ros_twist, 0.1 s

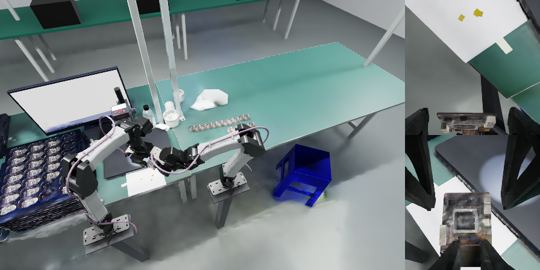R 160 11 177, 54 60 -59, 75 -66 1, 14. L 189 46 184, -12 -13 -98, 75 -66 -1, 54. Camera -377 -16 1021, 58 -23 -78, -37 -93 0

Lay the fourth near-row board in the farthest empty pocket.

right_twist: {linear: {x: 0.000, y: 0.000, z: 0.000}, angular: {x: 0.00, y: 0.00, z: 0.00}}
right_gripper: {position: 0.007}
left_twist: {linear: {x: 0.003, y: -0.001, z: 0.001}, angular: {x: 0.00, y: 0.00, z: 0.00}}
left_gripper: {position: 0.055}
